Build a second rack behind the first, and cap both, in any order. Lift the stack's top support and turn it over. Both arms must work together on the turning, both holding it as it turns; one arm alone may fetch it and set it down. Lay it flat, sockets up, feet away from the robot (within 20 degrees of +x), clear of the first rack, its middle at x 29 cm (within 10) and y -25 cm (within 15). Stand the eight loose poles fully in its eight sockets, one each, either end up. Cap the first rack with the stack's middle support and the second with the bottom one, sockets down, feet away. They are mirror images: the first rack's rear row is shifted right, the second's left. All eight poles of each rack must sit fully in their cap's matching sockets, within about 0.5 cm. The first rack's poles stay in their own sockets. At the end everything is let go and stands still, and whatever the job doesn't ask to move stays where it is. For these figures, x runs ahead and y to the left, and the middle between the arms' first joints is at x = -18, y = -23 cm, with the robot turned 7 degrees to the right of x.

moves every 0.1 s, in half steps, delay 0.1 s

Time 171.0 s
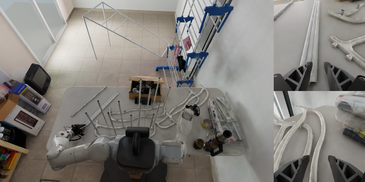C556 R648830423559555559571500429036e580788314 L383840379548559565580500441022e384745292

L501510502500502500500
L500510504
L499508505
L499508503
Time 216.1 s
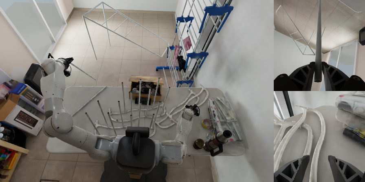C556 R648830423559555559571500429036e580788314 L380690442488558580411529466012e410669315

L634476481499532510490e535470464
L660484466498536513490e544466452
L673498447495538515490e551464441
L677518427489540518490e556468433
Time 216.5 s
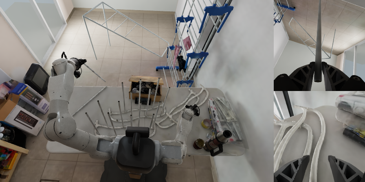C556 R648830423559555559571500429036e580788314 L409686437502558581403522487012e417664307

L666538407486540520490e561472426
L652558395484536521490e565480421
L624576387481530520490e565488421
L600588385479526516490e564496422
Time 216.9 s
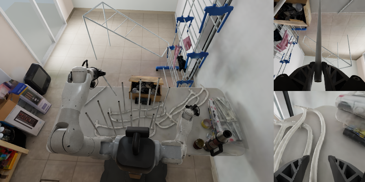C556 R648830423559555559571500429036e580788314 L442694418515567572401508513012e430658292

L574590388480520514490e561504429
L551586400482514513490e554508437
L533576417483508510490e545510449
L520560438488504507490e534510462
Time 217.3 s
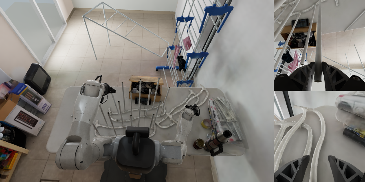C556 R648830423559555559571500429036e580788314 L457712396517578560403501525012e442659279

L510536462493504504490e519508477
L504514484e508504491
hold
hold
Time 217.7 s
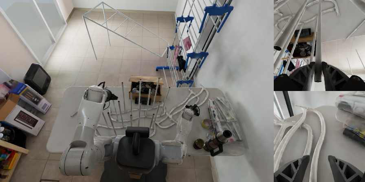C556 R648830423559555559571500429036e580788314 L459718389516581556404500528012e446660275

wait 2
L496500505
L493502508
L494504510
L494502510e513494511
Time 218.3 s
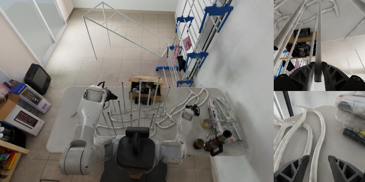C556 R648830423559555559571500429036e580788314 L458718390516581556404500528012e446660275

L494502510e516494512
L494502510
L495502507
L495502507
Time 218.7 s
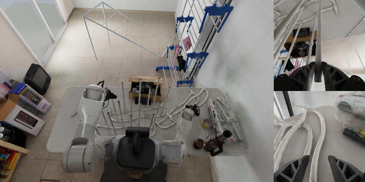C556 R648830423559555559571500429036e580788314 L457719392516581556404500528012e447659277

L496502509
L497502506e512496509
L497502506e514496508
L495502507
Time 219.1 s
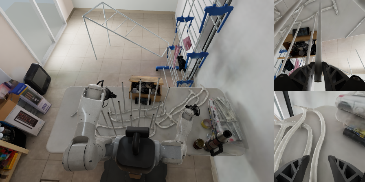C556 R648830423559555559571500429036e580788314 L457719393516581556404500528012e448658279

L496502509
L496502509
L495504507
L497502506
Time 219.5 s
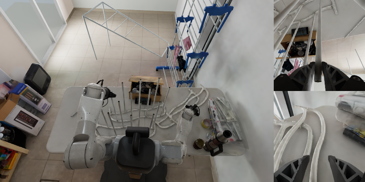C556 R648830423559555559571500429036e580788314 L456720395516581556404500528012e449658280

L498500504e510498506
Le511498503
hold
hold
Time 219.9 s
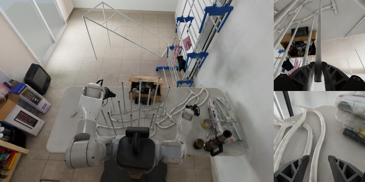C556 R648830423559555559571500429036e580788314 L455720395516581556404500528012e450657281

hold
L501504502
L503506501
L502510499
L502512499
